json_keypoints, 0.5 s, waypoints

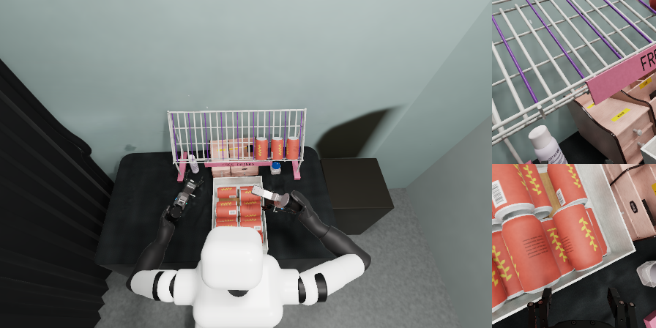R 438 -119 154, 44 36 -82, 89 -33 33, 72. L 593 263 125, 96 -27 -11, -29 -87 -41, 72. Camera -101 -23 1324, 54 0 -84, 1 -100 0
{"right": {"points": [385.4, -162.2, 253.1, 397.2, -103.6, 139.3, 479.0, -134.0, 169.7]}, "left": {"points": [478.3, 295.4, 138.9, 579.5, 223.0, 106.4, 606.6, 303.0, 143.9]}}

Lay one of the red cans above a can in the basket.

{"right": {"points": [322.5, -64.9, 264.8, 282.0, -60.0, 142.9, 374.3, -58.3, 147.3]}}
